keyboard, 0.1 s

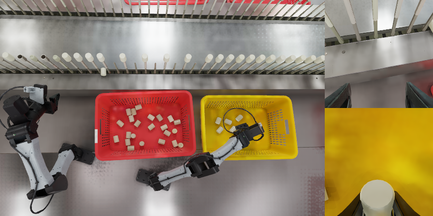R 567 1138 64, 53 82 21, 35 1 -94, 27. L -455 890 209, 12 65 75, 99 -1 -15, 56. Camera 1081, 6 98 17, 100 -6 0

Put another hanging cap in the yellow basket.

R> f1 x6
